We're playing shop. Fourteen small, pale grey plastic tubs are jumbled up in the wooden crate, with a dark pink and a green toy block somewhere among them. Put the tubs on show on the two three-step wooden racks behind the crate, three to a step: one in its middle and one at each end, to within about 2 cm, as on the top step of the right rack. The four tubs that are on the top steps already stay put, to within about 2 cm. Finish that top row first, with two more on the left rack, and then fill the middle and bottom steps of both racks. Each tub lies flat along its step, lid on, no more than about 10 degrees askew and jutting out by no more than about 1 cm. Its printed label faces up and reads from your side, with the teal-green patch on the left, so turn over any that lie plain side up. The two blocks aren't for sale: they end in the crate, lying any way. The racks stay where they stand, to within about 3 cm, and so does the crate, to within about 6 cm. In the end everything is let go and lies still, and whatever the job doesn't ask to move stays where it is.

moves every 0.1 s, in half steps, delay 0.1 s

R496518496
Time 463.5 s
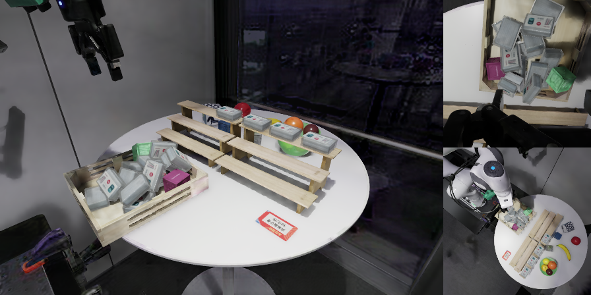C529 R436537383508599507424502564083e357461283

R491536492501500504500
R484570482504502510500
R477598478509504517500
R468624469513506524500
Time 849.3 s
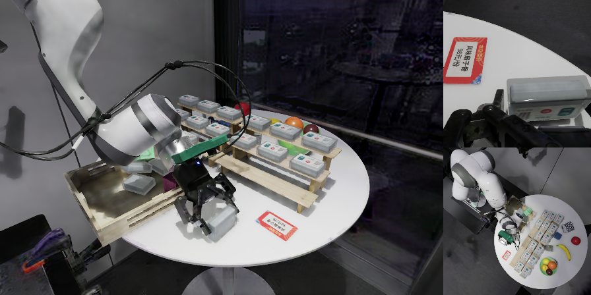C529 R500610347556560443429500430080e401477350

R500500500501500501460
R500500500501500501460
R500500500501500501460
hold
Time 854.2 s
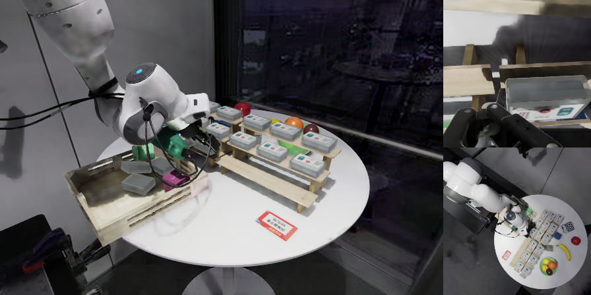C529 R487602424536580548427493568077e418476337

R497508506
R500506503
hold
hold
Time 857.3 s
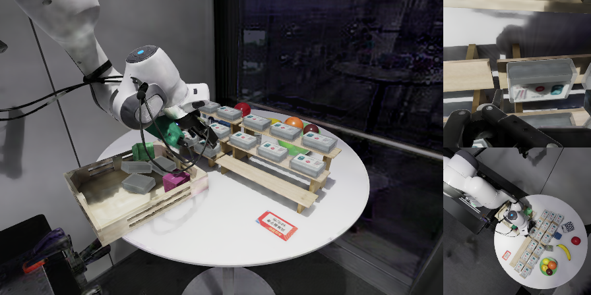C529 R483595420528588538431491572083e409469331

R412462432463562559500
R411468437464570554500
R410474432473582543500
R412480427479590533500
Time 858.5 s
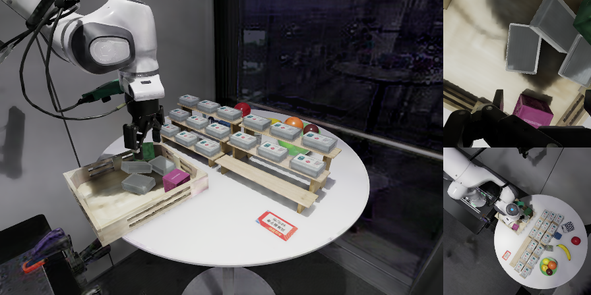C529 R447587389492600505530498595083e386457312

R469514492500512508500
R477510500500510506500
R485502507501508504500
R487500510501508504500
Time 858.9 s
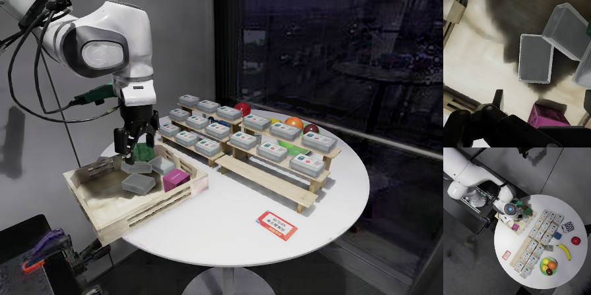C529 R443589386489599503534500594083e385457310

R489498509503508503500
R489498509503508503500
R490498507503506503500
R494500506
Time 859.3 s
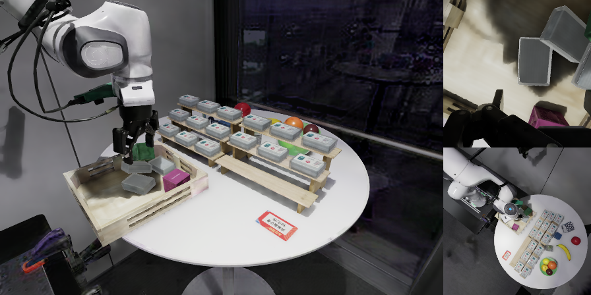C529 R442589387488599504536500593083e385457310

R499500501
hold
hold
hold
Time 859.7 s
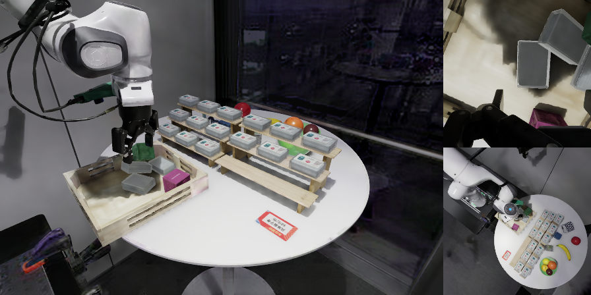C529 R442589388488599505537500593083e385457310

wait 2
R497520500500500500493
R493542502500500500493
R490572504500502500494
R489598506
R492604506
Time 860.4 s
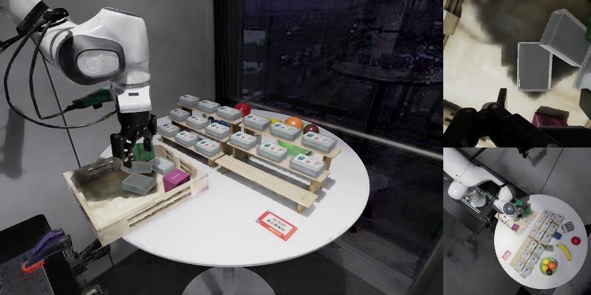C529 R441593387489599507539498592076e386457311

R495600509
R499582510496496501500
R500564511497494503500
R502552513499494501500
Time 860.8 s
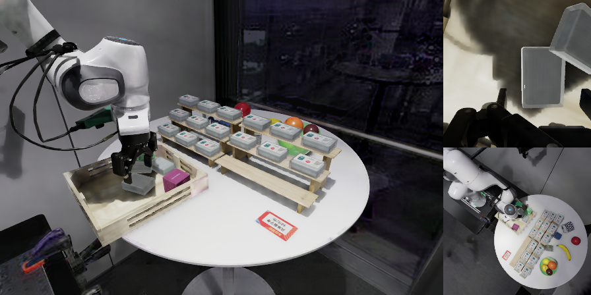C529 R439606387489599506541499591077e391459319

R502544513500494503500
R502540513499494501500
R500540514499494501500
R500534514499494501500
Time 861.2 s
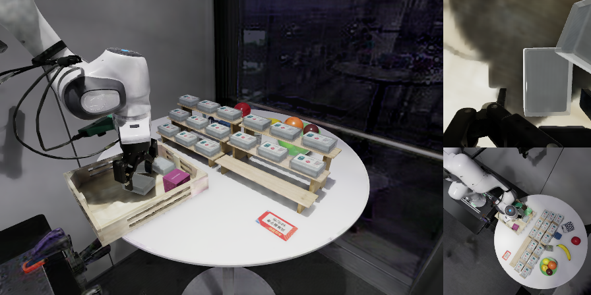C529 R439610387489599506541499591077e392460322

R500526514500494503500
R503520514500494503500
R504516513500494503500
R504514513499494501500
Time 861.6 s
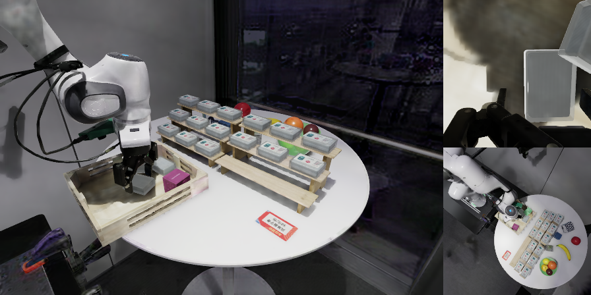C529 R438611387489599506541499591077e393461324

R504514513499494501500
R504514513499494501500
R504512510
R506508506
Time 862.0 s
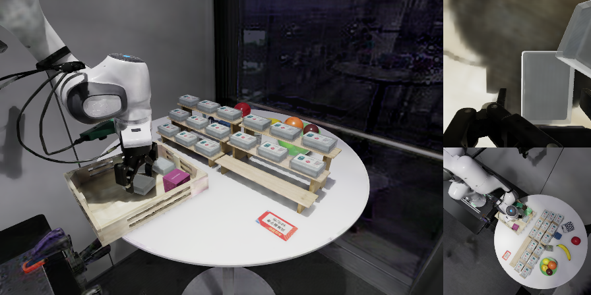C529 R438613388489599505538500592077e394462326

R504504501
hold
R501496496
R499494496
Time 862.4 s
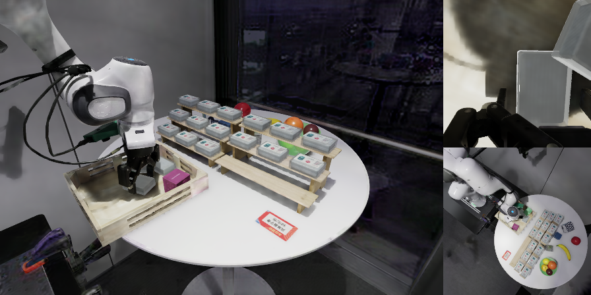C529 R439614389488599505538500592077e396463327

R499494496
R497494497
R497494497
R497494497
R497494497
R497494497
R497494497500500500460
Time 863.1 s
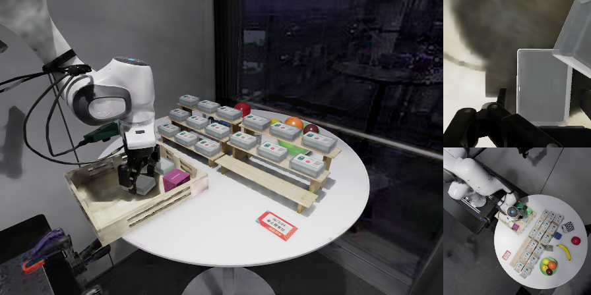C529 R439614389488599505538500592077e396463327

R497494497500500500460
R497494497500500500460
R496494496500500500460
R496496496500500500460
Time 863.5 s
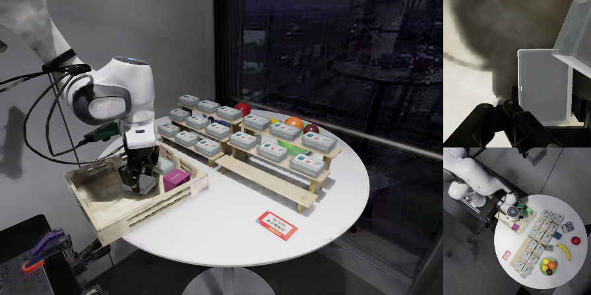C529 R440614389488599505538500592052e396463327

R496498496500500500460
R496498496500500500460
R496500496
R497500497
